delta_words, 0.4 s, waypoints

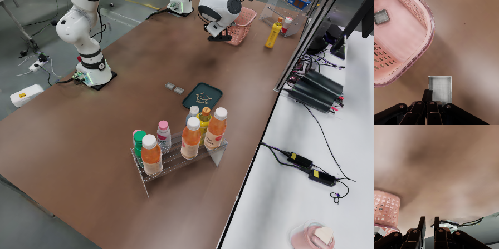R 183 628 1138, -9 71 70, -99 0 -13, 16. L 327 656 1352, 1 100 5, 27 5 -96, 1. Camera 884, 5 81 59, 100 -6 0

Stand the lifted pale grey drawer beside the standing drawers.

R right 0 open 1 L left 34 down 7 near 47 tipnear 4 cw 32 tipright 1 close 1
